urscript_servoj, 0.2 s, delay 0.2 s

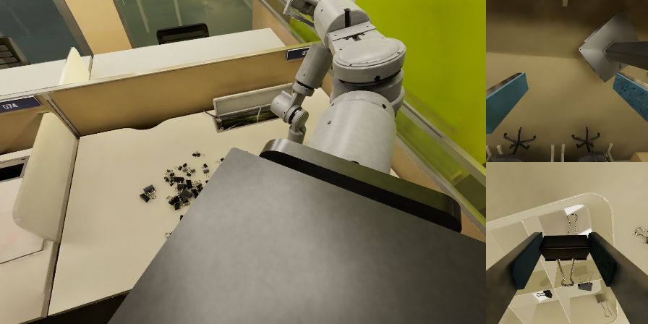R joints -18 25 -52 -102 48 29 -40, 117 -580 84, 0 0 -100, 96 27 0, 48. L joints -142 -67 123 -107 -64 131 -15, 414 411 400, -4 -5 -100, -66 -74 6, 94. Torso joints 425. Base. Head -63 52. Camera 28 -58 861, 29 -53 -80, -89 -46 -2
servoj([-0.3215, 0.4291, -0.9094, -1.7817, 0.8424, 0.5013, -0.6909]) # right
rq_move(124) # right
servoj([-2.4862, -1.1636, 2.1542, -1.8743, -1.1146, 2.2883, -0.2691]) # left
rq_move(0) # left
set_torso([0.425])
set_base([0.000, 0.000, 0.0000])
set_head([-1.1001, 0.9065])

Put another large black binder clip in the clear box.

servoj([-0.4344, 0.4663, -0.8436, -1.7228, 0.7819, 0.4780, -0.6317]) # right
rq_move(154) # right
set_base([0.000, 0.000, -0.0004])
